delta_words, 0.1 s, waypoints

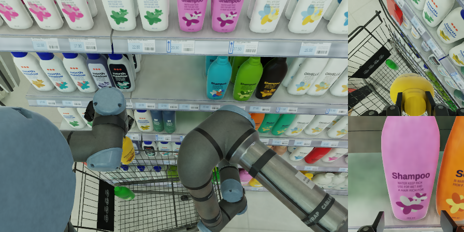R 202 993 494, 6 38 92, 100 1 -6, 76. L -213 769 372, -15 98 14, 61 -2 79, 33. Camera 749, -2 85 52, 100 2 0

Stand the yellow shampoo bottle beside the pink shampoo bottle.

R right 0 tipaway 0 open 1 L right 1 up 3 near 1 cw 1 close 33
